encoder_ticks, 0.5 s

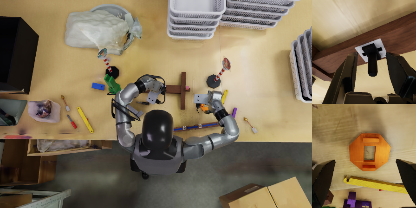R joints -53 -71 50 -4 -1 33 73, 257 -242 50, -1 3 -100, 100 -9 -2, 81. L joints -105 31 -105 26 39 -43 -29, 323 17 51, 22 -18 -96, 42 90 -8, 37. Camera -48 9 1340, 21 2 -98, 10 -100 0
1442,1242,2619,2003,2040,2424,2884,81,858,2405,854,2343,2494,1557,1718,37

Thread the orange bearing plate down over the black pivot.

1426,1245,2626,2019,2024,2421,2891,82,855,2411,860,2340,2491,1568,1714,37
